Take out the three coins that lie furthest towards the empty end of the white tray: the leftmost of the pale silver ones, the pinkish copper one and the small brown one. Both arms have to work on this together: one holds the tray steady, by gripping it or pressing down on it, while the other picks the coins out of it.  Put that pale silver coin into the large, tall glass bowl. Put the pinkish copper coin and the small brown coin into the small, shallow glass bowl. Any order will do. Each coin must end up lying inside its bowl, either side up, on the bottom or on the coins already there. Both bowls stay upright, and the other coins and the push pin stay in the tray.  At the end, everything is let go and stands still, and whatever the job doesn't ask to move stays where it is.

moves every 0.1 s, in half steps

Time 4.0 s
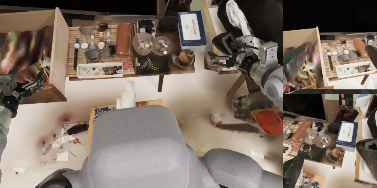C567 R569687376468557576592500539089e625639234 L404691361514528595599499486088e379696205

R484510503498498498460 L509516512498500500460
R466520508496496498460 L515532523494500500460
R446532508494492496460e496456546 L525550531490500500460e465452532
R438538509494490496464e491444556 L530556535490498500460e462444542
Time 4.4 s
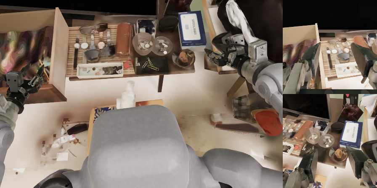C567 R563690378466558574591500541049e626636239 L406695366513531594599499487048e376692209

R440544507492492494476 L532562535490500502472
R438544509492492494487 L534562535490500502484
R434540509494490496500e499470576 L530560537488500501495
R434540507494490496500e489460575 L530560537488500501500
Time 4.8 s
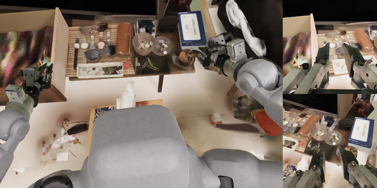C567 R550698381465562570589498546025e626630255 L413708374511538592599500488021e367683223

R440544507492490492500 L526560537490498500500
R436542509492490494500 L528562535490498500500
R436540511494492496500 L524562535490498502500
R438540511494492496500e468460582 L522564535490498500500
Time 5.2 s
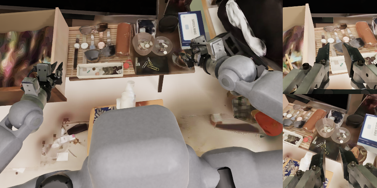C567 R538705383463566565586497551025e624624271 L418720382510544589599500489021e362678240

R438542509492490496500e458454580 L518566533490498500500
R442542511492490494500 L513568531490498502500
R442540511492492494500 L509570530490496500500
R442540511494492494500 L507570528492494500500
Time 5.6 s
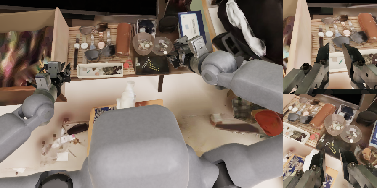C567 R526713385461570560583498556025e615617286 L422733389507549587600500492021e360674256

R440540511494492494500 L501572526492494500500
R440540511494492494500 L501574522492494500500
R441538513494490494500 L493574522494494502500
R440540511494492494500 L495576518494494500500
